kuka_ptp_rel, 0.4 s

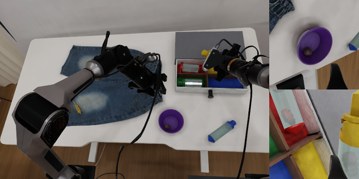R joints 10 111 -55 -18 -8 -39, 462 -212 134, 69 16 -71, 70 -43 57, 35. L joints -29 107 -76 -34 58 -8, 295 27 197, -13 -50 -86, -4 -86 50, 41. Camera 1 1 856, 41 15 -90, 5 -99 -14

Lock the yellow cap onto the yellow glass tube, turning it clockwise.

R: PTP_REL {A1 -4.35, A2 2.72, A3 -11.94, A4 11.83, A5 18.17, A6 -13.57}
R: GRIP(0.0)
L: GRIP(41.9)
